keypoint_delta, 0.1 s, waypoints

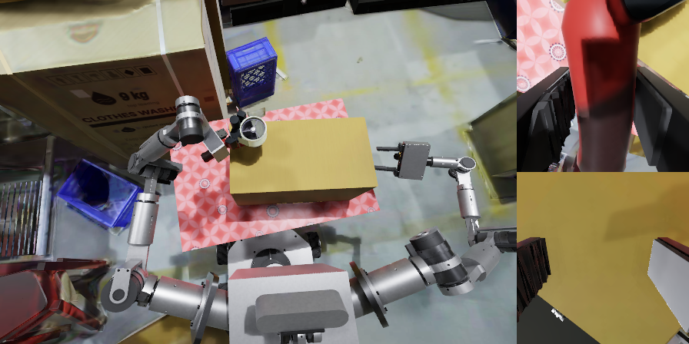R 488 921 330, -95 26 17, 4 64 -77, 72. L -142 760 303, 5 100 4, 60 0 -80, 36. Camera 1116, 0 96 28, 100 0 0

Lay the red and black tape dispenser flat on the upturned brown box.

R500500499501497504501502497 L518500500480500529523500472
